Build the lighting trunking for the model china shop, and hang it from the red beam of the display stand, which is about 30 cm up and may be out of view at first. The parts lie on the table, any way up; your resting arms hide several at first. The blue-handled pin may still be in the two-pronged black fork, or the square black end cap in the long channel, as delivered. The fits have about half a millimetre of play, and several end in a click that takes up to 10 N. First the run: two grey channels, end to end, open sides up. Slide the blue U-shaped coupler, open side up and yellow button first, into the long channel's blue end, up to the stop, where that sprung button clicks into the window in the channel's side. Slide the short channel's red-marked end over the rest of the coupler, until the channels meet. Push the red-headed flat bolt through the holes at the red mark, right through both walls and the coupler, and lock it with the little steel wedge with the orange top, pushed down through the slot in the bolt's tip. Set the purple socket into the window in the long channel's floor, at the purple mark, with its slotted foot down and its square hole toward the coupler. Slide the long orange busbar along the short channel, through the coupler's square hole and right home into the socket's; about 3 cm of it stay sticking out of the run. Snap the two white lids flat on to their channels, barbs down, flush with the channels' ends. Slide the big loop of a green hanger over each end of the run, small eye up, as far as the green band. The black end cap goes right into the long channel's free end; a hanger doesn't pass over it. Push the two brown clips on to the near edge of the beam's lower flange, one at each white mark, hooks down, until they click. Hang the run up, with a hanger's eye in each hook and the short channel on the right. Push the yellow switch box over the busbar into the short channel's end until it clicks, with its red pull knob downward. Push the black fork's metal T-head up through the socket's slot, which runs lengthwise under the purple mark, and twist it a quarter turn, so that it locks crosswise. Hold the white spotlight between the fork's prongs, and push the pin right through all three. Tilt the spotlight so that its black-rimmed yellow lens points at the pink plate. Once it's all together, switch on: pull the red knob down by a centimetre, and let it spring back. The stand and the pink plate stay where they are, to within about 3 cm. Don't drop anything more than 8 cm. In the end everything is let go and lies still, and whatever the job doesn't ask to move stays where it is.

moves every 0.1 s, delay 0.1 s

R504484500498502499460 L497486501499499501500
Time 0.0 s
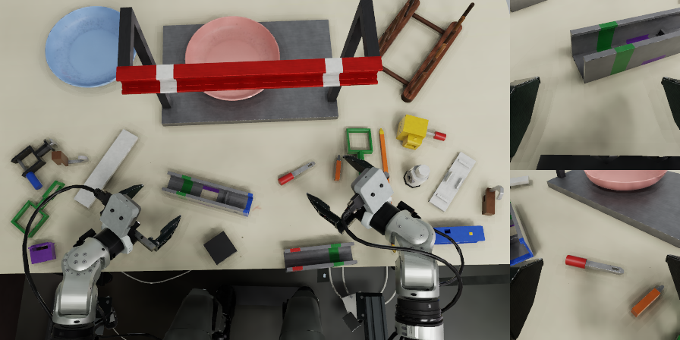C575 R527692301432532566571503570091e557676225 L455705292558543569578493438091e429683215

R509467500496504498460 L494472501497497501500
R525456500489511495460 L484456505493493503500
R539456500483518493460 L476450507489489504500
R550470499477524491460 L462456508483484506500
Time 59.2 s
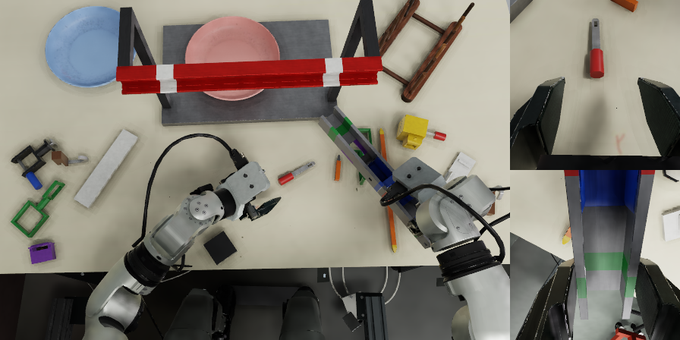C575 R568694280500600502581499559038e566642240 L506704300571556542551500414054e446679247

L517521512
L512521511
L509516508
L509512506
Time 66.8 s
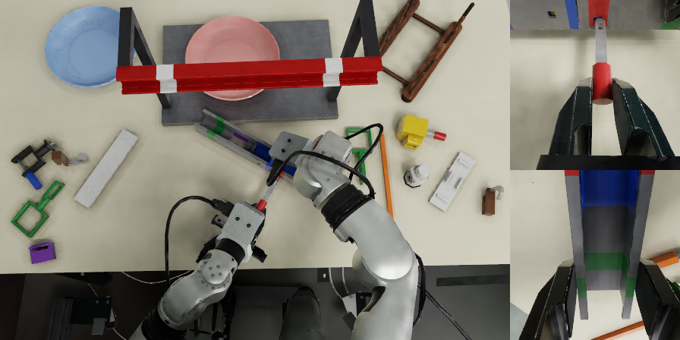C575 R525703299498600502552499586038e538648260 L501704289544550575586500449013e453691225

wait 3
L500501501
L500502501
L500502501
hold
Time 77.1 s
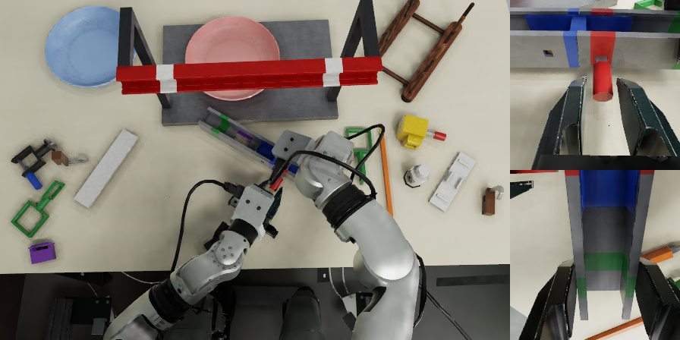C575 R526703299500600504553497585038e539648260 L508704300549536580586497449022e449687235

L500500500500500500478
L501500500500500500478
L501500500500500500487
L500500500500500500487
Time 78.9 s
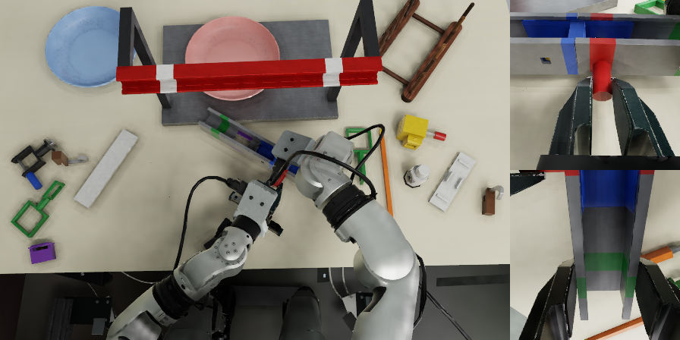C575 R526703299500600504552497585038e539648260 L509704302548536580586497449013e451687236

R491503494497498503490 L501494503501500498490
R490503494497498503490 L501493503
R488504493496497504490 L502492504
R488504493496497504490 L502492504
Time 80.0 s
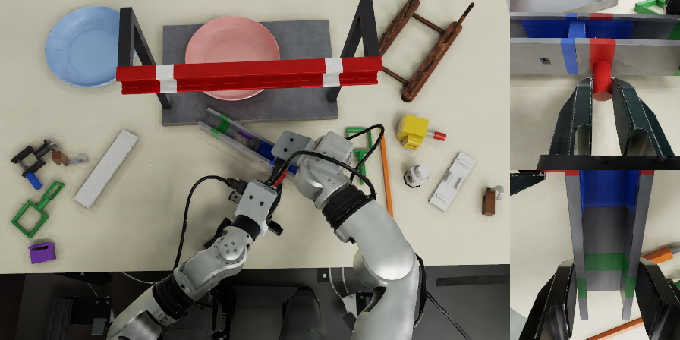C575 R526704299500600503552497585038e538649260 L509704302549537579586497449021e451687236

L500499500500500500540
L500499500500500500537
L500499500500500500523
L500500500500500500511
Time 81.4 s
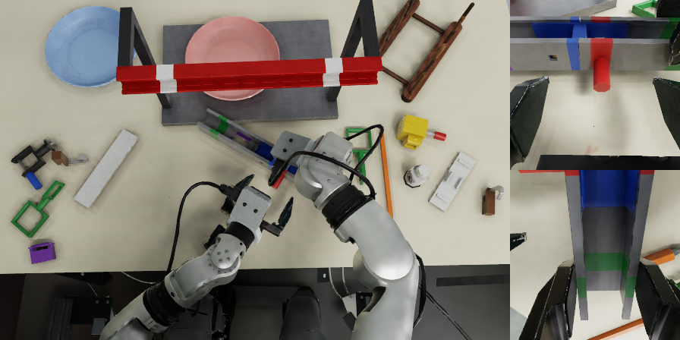C575 R525704299500600503551497586038e539648260 L505701297548537580586497449078e445687232

R488491492500488501490 L454490477500491500500
R487489491500486500490 L442488474501488500500
R485492490500484500490 L434488473501486499500
R483497489500483500490 L432487475502485498500
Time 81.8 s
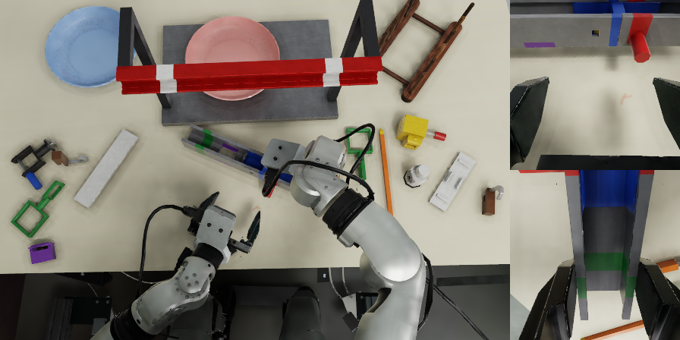C575 R521701296498600502537499593038e540647260 L485700288536539585592498461078e434685219

R485503490500484501490 L430488478503485498500
R486506491501486501490 L430489479503485498500
R490509493501489500490 L430491480504485498500
R492510496501491500490 L428492481504484499500
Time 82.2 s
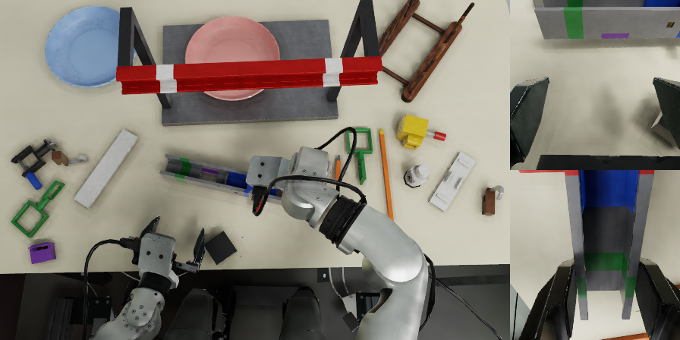C575 R515703292496600501520500598038e541648260 L459700279520540590598498479078e424675201

R494509498501493500490 L426494482505484500500
R495508498501494500490 L424498481504484501500
R496507499501496500490 L423502480503484501500
R497507500501496500490 L422506478503484502500
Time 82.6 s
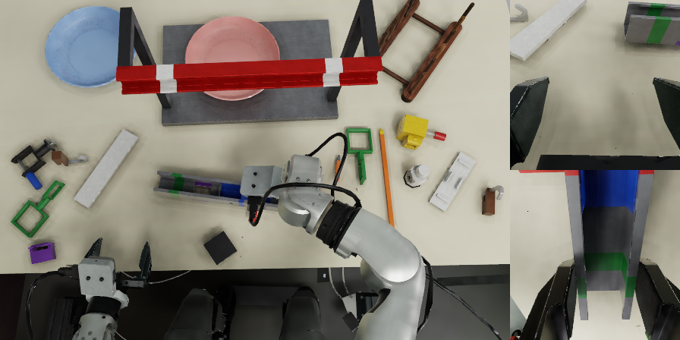C575 R513706291496600500513500599038e541650259 L435700272503537593600497498078e423665188

R498506501 L423508477502484502500
R500506502 L424510475501484502500e503492491
R501506502 L436509478500487502500
R501506502 L446508479499489502500
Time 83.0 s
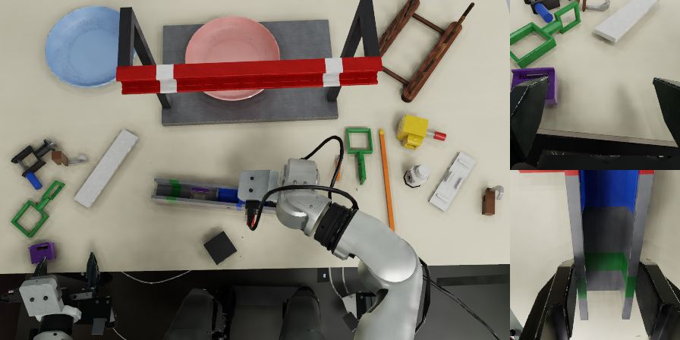C575 R513709290495600500511500599038e540651259 L411703266488535593599496515078e425663183

R501504502 L466505485498493502500
R501502502 L480502490498496502500
R501500502 L491500494
R501500502 L492500495
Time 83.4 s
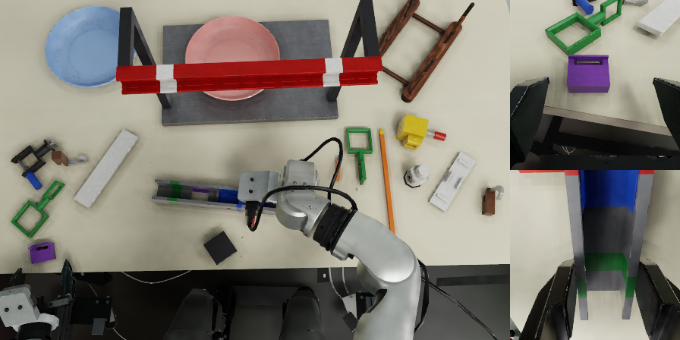C575 R513709290495600501511500599038e540652259 L404705264483535592598497519078e425662183

R501500502 L493500495
R501500502 L493500495
L495500495
L497500497
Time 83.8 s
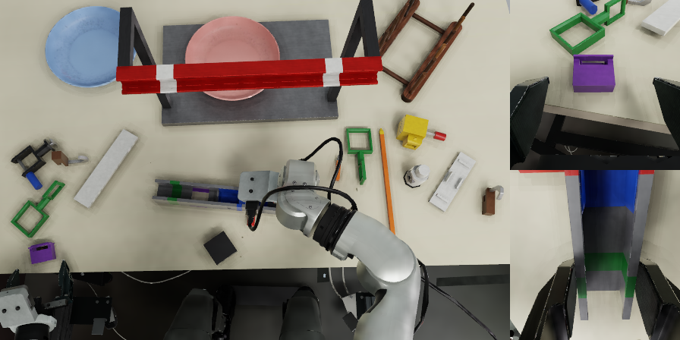C575 R513709291496600501511499599038e540652259 L403704263482536592598498520078e425662183

L498500498
hold
hold
hold
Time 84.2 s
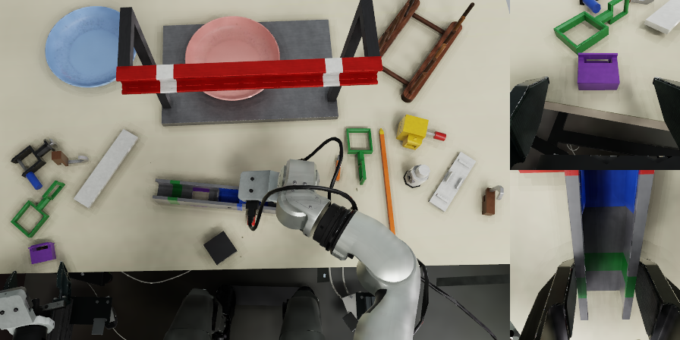C575 R513709291496600501511499599038e540652259 L403704262481536591598498520078e425661183

hold
hold
R500500500500500500514
R500500500500500500506
R500500500500500500505
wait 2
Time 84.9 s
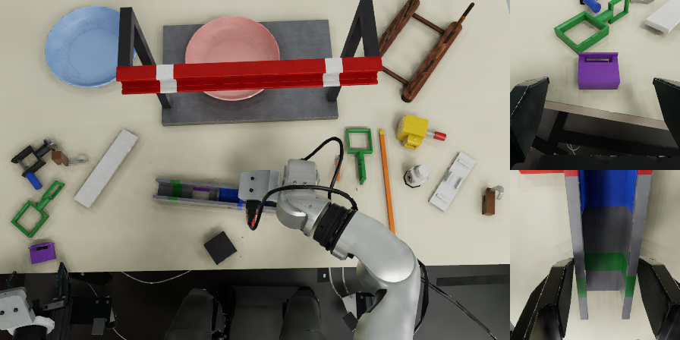C575 R513709291496600501511499599045e540652259 L403704262481536591598499520078e424662184

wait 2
R501494499 L497506510
R501487499 L494512520501499500500
R501482499 L494517522
R500481499 L495517517
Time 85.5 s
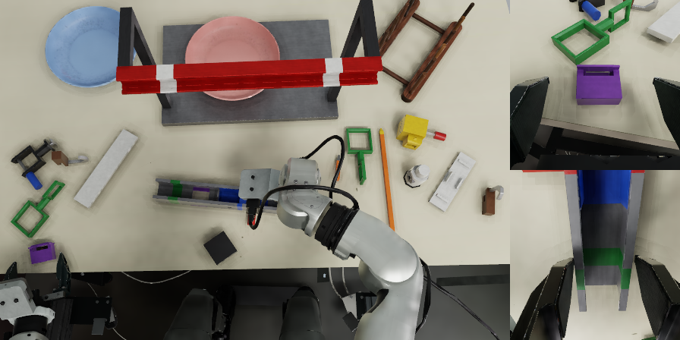C575 R513706291496600503511498599045e541650259 L401706269481533593598497521078e423665187

R501476502502496500500 L497515512497500501500
R502472505504493500500 L498511510
R505462515511483499500 L499508506
R506456523517474498500 L500504503
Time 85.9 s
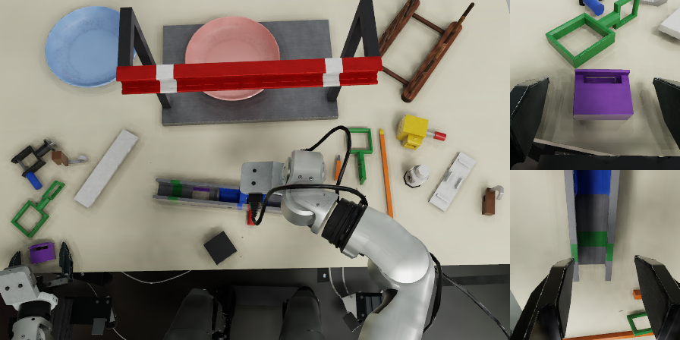C575 R514696294496600508503492600045e544644259 L400710272481535592598498521078e423669191

R508458528521467496500 L501502502
R507466526522465494500 L502501502
R508478521521463491500 L502501502
R508486517520463489500 L502501502
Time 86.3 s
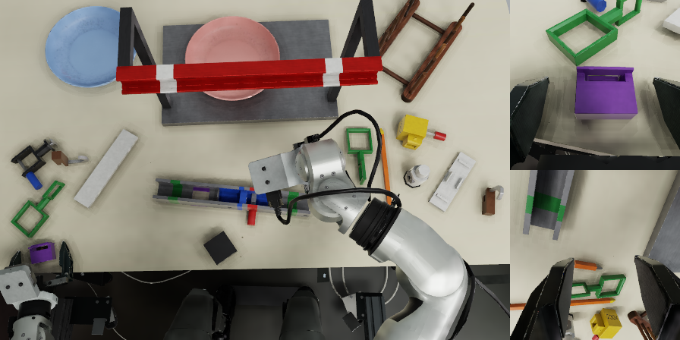C575 R519683304495595532465469588045e551637255 L400710272481535592598498521078e423669192

R510493510517462486500
R511497505515463483500
R518508498511464480500
R521518493509465477500
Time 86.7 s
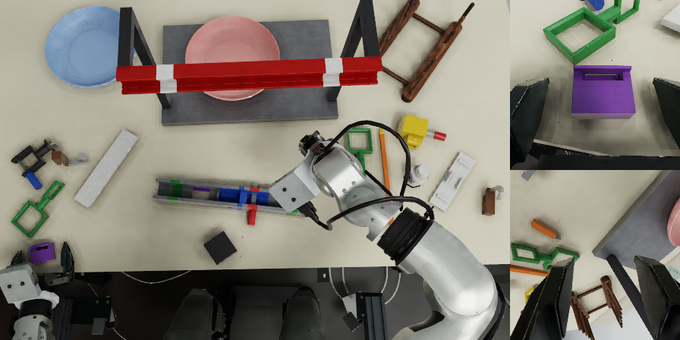C575 R524681307495588547425465557045e557635250 L400711272481536591598498521078e423669192

R526533486505466475500
R529544483502468474500
R527544483500473477500
R524539486500479480500
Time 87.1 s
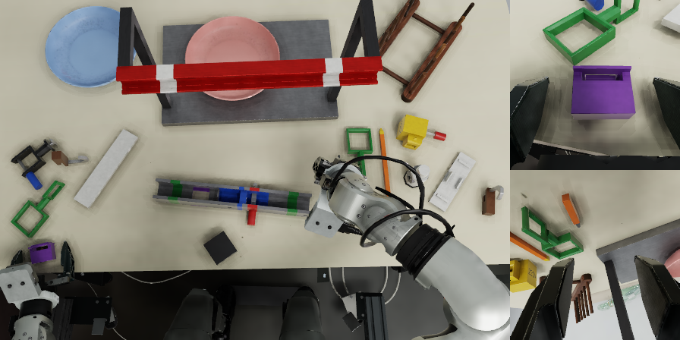C575 R533694303501586550403489522045e561636247 L400711272481536591598498521078e423669192

R515523491500488488500
R507511495500495495500
R502503498
R502502498
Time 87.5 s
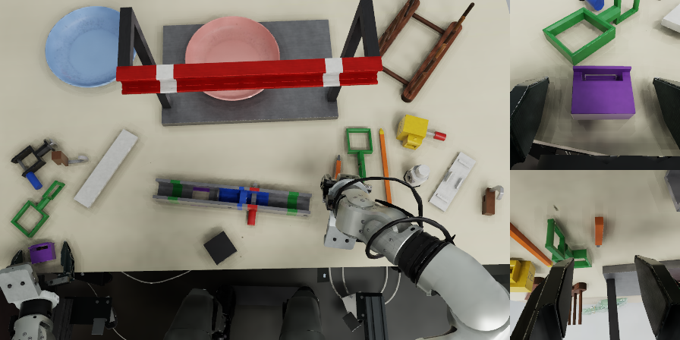C575 R536699301504586551401498511045e562638246 L400711272481536591598498521078e423669192

R502502498
R502502498
R502502499
hold
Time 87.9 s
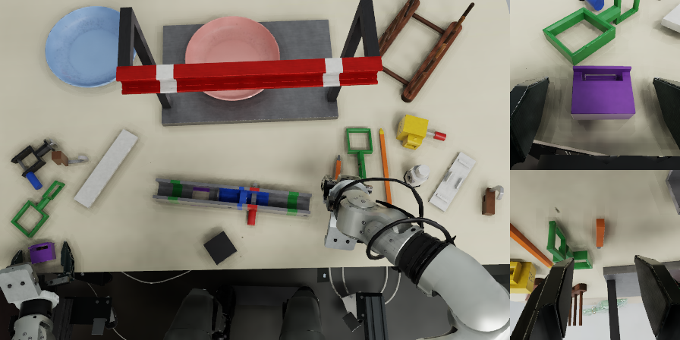C575 R537699301505586551401498511045e562638246 L400711272481536591598498521078e423669192

hold
hold
hold
R500512505499500500491 L500500500500500500460
R501524510499501499491 L500500500500500500460
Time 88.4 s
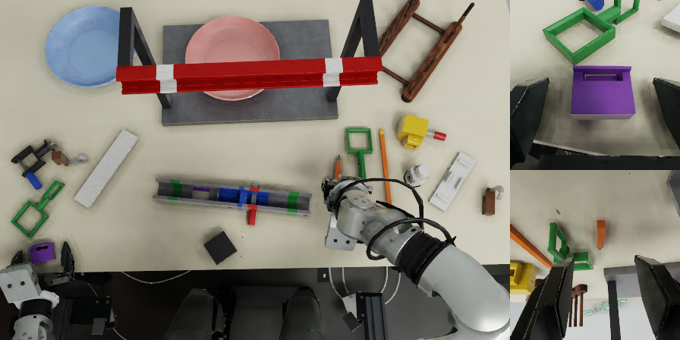C575 R536701301504586550401498511041e561639246 L400711272481536591598498521065e423669192

R503527514500501499495 L500500500500500500460
R506522514 L500500500500500500460
R505516512 L500500500500500500463
R504513510 L500500500500500500463
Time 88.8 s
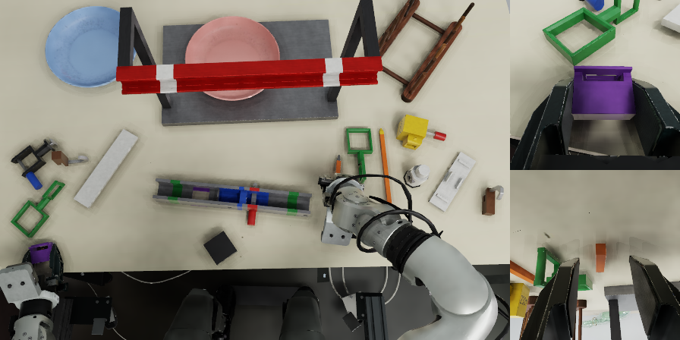C575 R537710304504587549401498512036e558643249 L400711272481536591598498521038e423669192

R502506507 L500500500500500500463
R501502504
hold
hold
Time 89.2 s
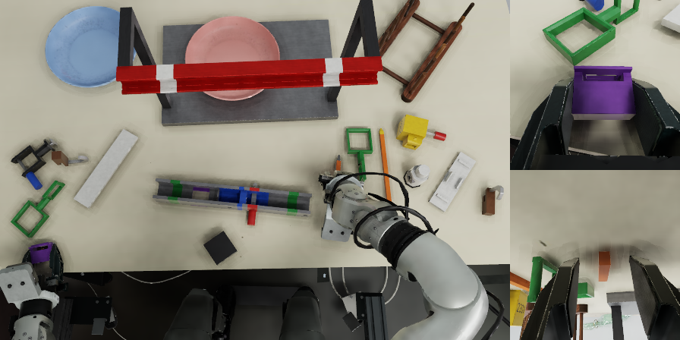C575 R537711306505587550401498513036e557645250 L400711272481536591598498521038e423669192

hold
R500500501500499499463 L500493500
R500500501500500499463 L500486500
R500500500500500500477 L507479504502504503490
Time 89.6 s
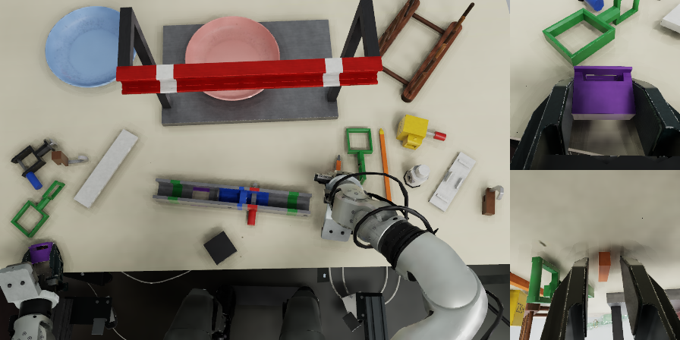C575 R537712306505587550401499512008e557645250 L400709272481536591598500520038e422668192

R500499500500500500493 L514477507504508506490
R500499500500500500493 L528472513508517513490
R500499500500500500493 L539467517510524519490
L548466520512530523490
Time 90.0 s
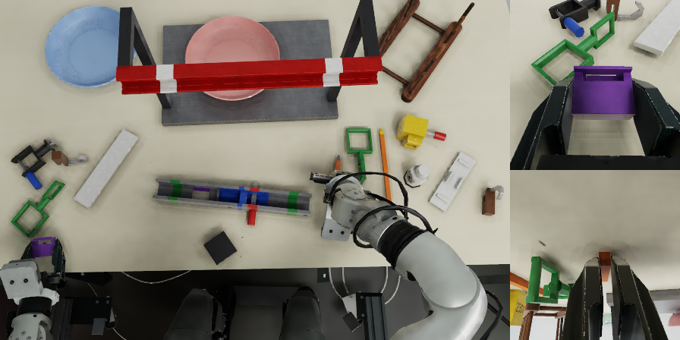C575 R537712306505587550401499512008e557645251 L408700276492528596599512505038e420665192

L553470518512533524490
L553475514511533525490
L554478510511533526490
L553483505511533527490
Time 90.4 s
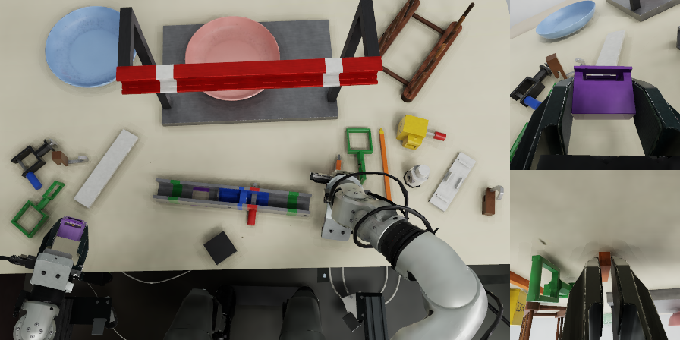C575 R538711306505586550401499512007e557645251 L425691282523518596586542471038e418663195

L552486502510533527490
L550492497509532528490
L548497493509531528490
L542502489508530529490
